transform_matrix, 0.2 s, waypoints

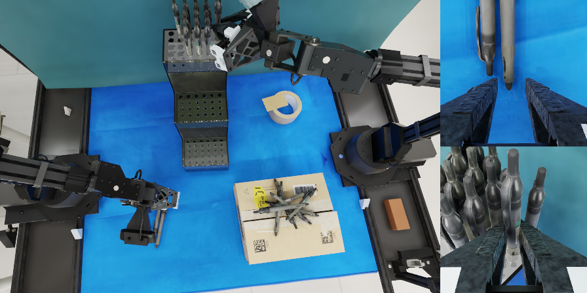R 229 -20 381, 71 62 -34, 66 -75 0, 8. L -70 201 30, -3 1 -100, 20 98 0, 22. Camera -146 18 779, 29 -3 -96, -11 -99 0
right matrix: 0.259 0.660 0.705 0.229 0.226 -0.751 0.620 -0.020 0.939 -0.001 -0.344 0.381; gripper: 0.008
left matrix: -0.980 0.200 -0.026 -0.070 0.200 0.980 0.008 0.201 0.028 0.003 -1.000 0.030; gripper: 0.022

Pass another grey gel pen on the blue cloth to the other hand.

right matrix: 0.262 0.659 0.705 0.229 0.220 -0.752 0.621 -0.020 0.940 -0.008 -0.342 0.376; gripper: 0.000
left matrix: -0.980 0.199 -0.027 -0.070 0.199 0.980 0.007 0.201 0.028 0.002 -1.000 0.030; gripper: 0.023
